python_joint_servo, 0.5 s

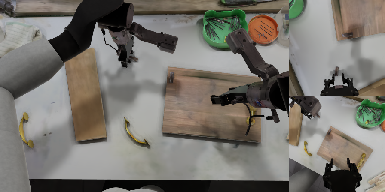R joints 99 48 -109 -112 126 49 -28, 382 -79 162, 15 33 -93, 66 -73 -15, 51. L joints -54 41 66 -78 16 37 -79, 459 228 31, 1 -6 -100, -100 -7 0, 27. Camera 141 43 866, 24 11 -97, 32 -95 -3
right.servo_j([1.722, 0.846, -1.899, -1.956, 2.203, 0.856, -0.487])
right.gripper.move(0.051)
left.servo_j([-0.950, 0.713, 1.149, -1.367, 0.285, 0.642, -1.387])
left.gripper.move(0.027)

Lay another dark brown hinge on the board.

right.servo_j([1.737, 0.862, -1.930, -1.979, 2.242, 0.802, -0.627])
left.servo_j([-1.054, 0.667, 1.317, -1.329, 0.253, 0.626, -1.361])
left.gripper.move(0.026)
